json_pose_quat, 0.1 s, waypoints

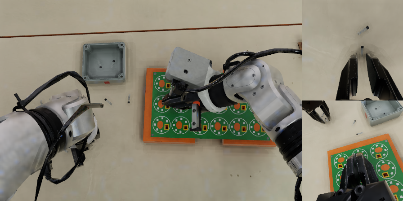R 333 16 52, 2 77 -64, 100 -2 0, 1. L 270 169 13, -7 16 -98, 94 33 -1, 14. Camera 163 -12 690, 26 9 -96, 1 -100 -8
{"right": {"position": [0.333, 0.016, 0.052], "rotation": [0.297, -0.646, -0.632, -0.306], "gripper": 0.001}, "left": {"position": [0.270, 0.169, 0.013], "rotation": [0.075, -0.575, -0.813, -0.045], "gripper": 0.014}}

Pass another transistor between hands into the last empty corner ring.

{"right": {"position": [0.331, 0.013, 0.046], "rotation": [0.298, -0.655, -0.626, -0.299], "gripper": 0.000}, "left": {"position": [0.270, 0.168, 0.013], "rotation": [0.072, -0.574, -0.814, -0.047], "gripper": 0.015}}
